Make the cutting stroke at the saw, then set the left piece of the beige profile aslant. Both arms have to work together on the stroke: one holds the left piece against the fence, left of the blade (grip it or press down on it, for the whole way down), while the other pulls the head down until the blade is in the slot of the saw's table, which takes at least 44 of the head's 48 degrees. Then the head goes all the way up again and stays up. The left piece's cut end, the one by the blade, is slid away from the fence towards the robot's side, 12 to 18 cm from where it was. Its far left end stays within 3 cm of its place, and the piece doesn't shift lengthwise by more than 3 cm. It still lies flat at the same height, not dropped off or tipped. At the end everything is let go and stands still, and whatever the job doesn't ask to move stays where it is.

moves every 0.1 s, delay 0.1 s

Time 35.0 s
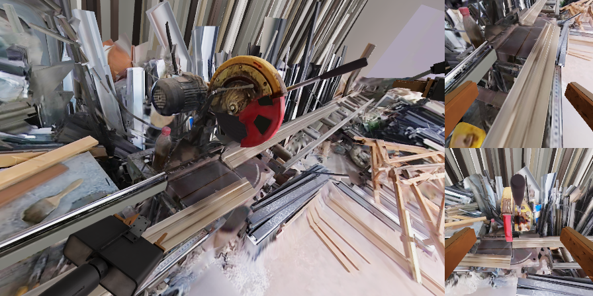C535 R616511382432535564568500573072e690521271 L497620321537544582591501458071e459627195 E470542

hold
hold
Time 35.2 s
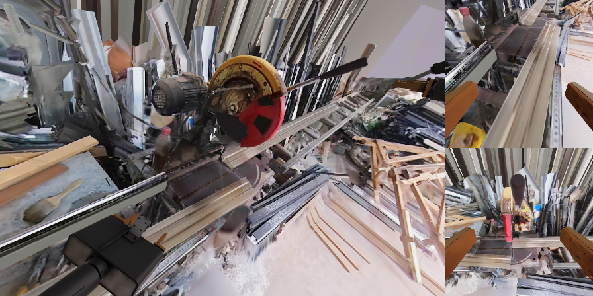C535 R616511382432535564568500573072e690521271 L497620321537544582591501458071e459627195 E470542

hold
hold
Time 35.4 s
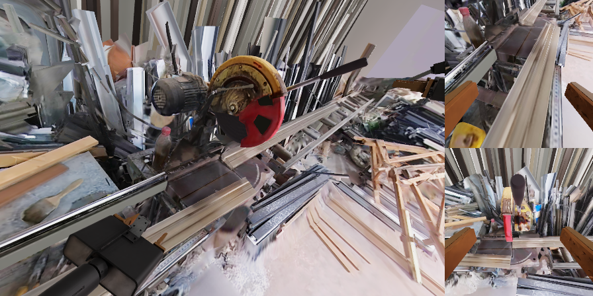C535 R616511382432535564568500573072e690521271 L497620321538544582591501458071e459627195 E470542

hold
hold
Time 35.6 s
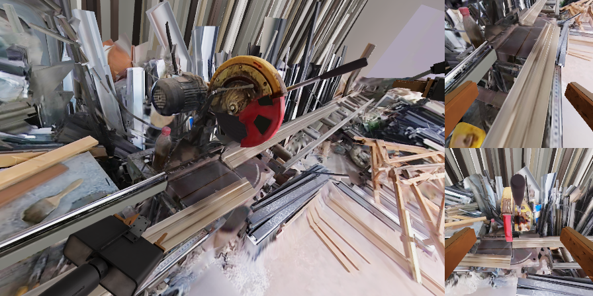C535 R616511382432535564568500573072e690521271 L497620321538544582591501458071e459627195 E470542

done
